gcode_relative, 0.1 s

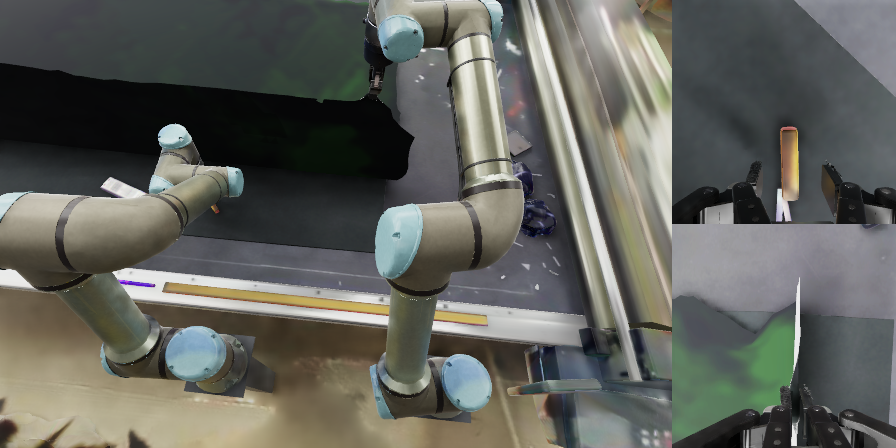R 662 -44 405, 6 1 -100, -100 -2 -6, 9. L 497 457 45, 0 0 -100, -67 74 0, 51. Camera -85 -3 1070, 46 2 -89, 10 -99 2

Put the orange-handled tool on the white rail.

T1 G91 G1 X0.0 Y0.0 Z0.0 A0.0 B0.0 C0.0 S0.0
T2 G91 G1 X-0.5 Y-0.4 Z-5.5 A0.0 B0.0 C-0.5 S51.2
